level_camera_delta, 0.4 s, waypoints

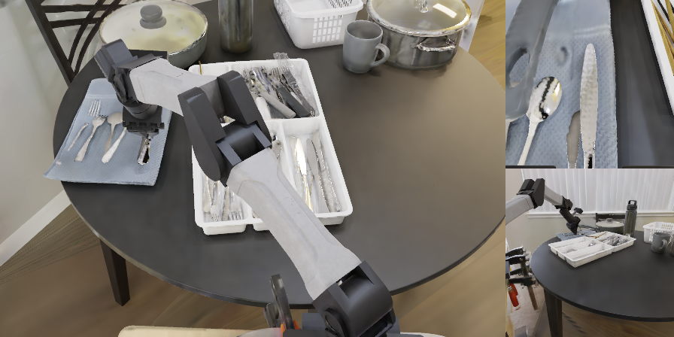R -216 769 857, -3 78 62, 100 5 -2, 8. Camera 819, 0 71 70, 100 0 0

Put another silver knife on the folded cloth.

R501510499499501500492
